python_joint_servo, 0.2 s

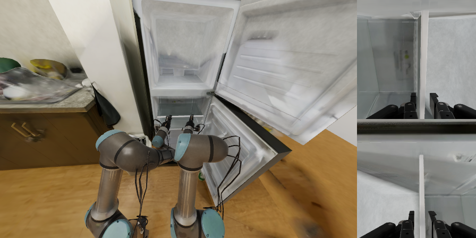R joints 81 -61 115 -233 -102 -90, 706 -247 719, 94 -35 -1, -1 0 -100, 24. L joints 54 -59 110 -230 -74 90, 705 -40 718, 94 -35 -2, 2 0 100, 24. Camera -28 -13 1305, 76 -11 -64, -10 -99 5
right.servo_j([1.421, -1.067, 1.998, -4.060, -1.774, -1.570])
right.gripper.move(0.024)
left.servo_j([0.939, -1.034, 1.925, -4.014, -1.289, 1.564])
left.gripper.move(0.024)

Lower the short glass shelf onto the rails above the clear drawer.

right.servo_j([1.414, -1.025, 1.944, -4.064, -1.766, -1.570])
right.gripper.move(0.000)
left.servo_j([0.952, -0.990, 1.863, -4.014, -1.301, 1.573])
left.gripper.move(0.000)
